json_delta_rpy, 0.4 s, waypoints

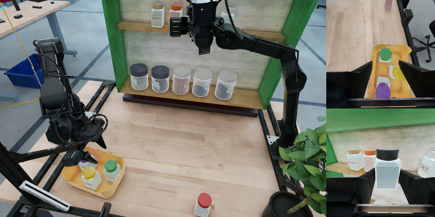R 188 -20 475, 97 23 -4, 23 -97 0, 44. L -221 249 136, -4 -53 -85, -100 8 -1, 62. Camera -593 -34 717, 74 11 -66, 16 -99 1

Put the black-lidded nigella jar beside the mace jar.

{"right": {"position": {"x": 8.2, "y": 0.5, "z": 2.4}, "rotation": {"roll": -0.1, "pitch": -0.3, "yaw": -0.6}, "grip": 0.32}, "left": {"position": {"x": -1.6, "y": -1.5, "z": -9.1}, "rotation": {"roll": -3.5, "pitch": 0.5, "yaw": -0.5}, "grip": 0.76}}
